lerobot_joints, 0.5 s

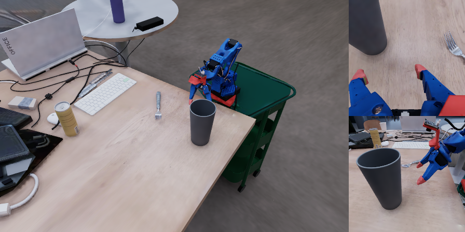R joints -6 -56 75 25 101, 192 25 81, 72 9 -69, 21 -97 10, 73. Camera 745 517 724, -49 -53 -69, -73 68 -1
{"j1.pos": -6.3, "j2.pos": -55.6, "j3.pos": 75.2, "j4.pos": 24.8, "j5.pos": 100.9, "grip.pos": 63}

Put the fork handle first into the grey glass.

{"j1.pos": 7.7, "j2.pos": 13.9, "j3.pos": 2.9, "j4.pos": 45.4, "j5.pos": 140.3, "grip.pos": 39}
